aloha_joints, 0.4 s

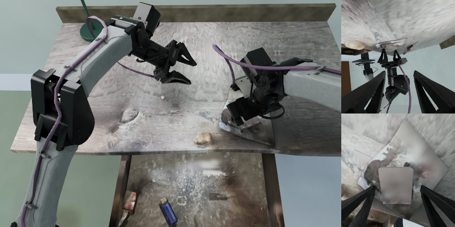R joints 26 122 87 -45 0 0, 395 -158 31, 17 7 -98, 43 -90 1, 88. L joints -21 146 136 -58 54 -102, 469 22 138, -9 -83 -55, 95 -24 22, 56. Camera 19 29 672, 50 7 -86, 5 -100 -5
[-0.370, 2.554, 2.382, -1.015, 0.944, -1.774, 0.63, 0.452, 2.123, 1.515, -0.778, 0.003, 0.008, 0.99]

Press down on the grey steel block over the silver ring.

[-0.370, 2.554, 2.382, -1.015, 0.944, -1.774, 0.63, 0.452, 2.152, 1.496, -0.730, 0.001, 0.000, 1.00]
